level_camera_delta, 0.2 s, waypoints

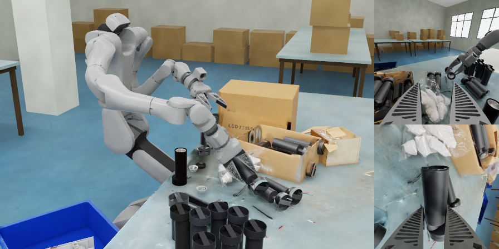R 223 720 1429, 57 80 17, 78 -60 18, 50. L 133 570 1792, 50 29 -81, -84 -5 -54, 76. Camera 850, 0 34 94, 100 0 0

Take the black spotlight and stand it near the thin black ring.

R486464540527507508486 L513486457496510497501
